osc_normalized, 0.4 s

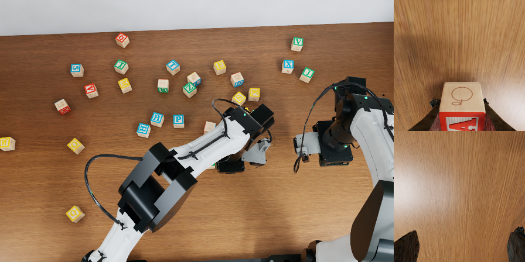R 273 -303 102, -2 0 -100, 100 1 -2, 58. L 280 -58 27, 0 11 -99, -100 -2 0, 30. Camera 24 20 910, 37 -1 -93, -4 -100 -1

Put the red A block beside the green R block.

[0.000, 0.000, 0.000, 0.000, 0.000, 0.000, -0.16, 0.002, 0.001, 0.002, 0.000, 0.000, 0.000, 0.73]
